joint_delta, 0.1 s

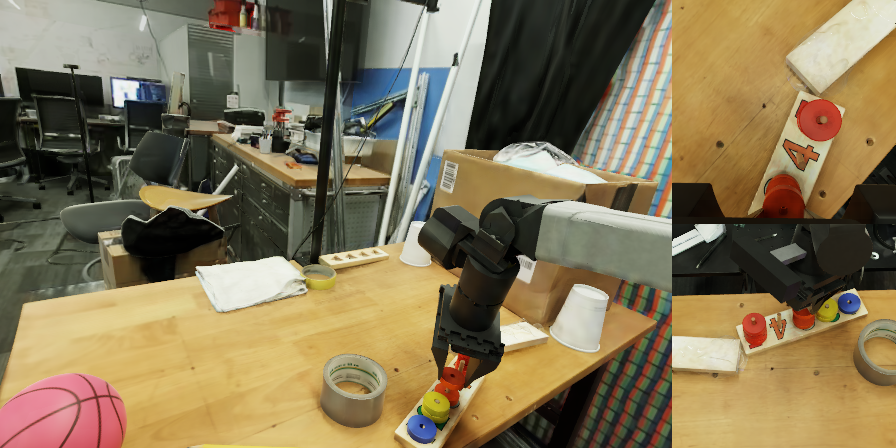R joints 5 109 104 -69 16 51, 397 22 59, 29 -26 -92, -73 -68 -4, 31. Camera 139 409 409, 80 -51 -32, -51 -85 10

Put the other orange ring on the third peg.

R498528504497497504490
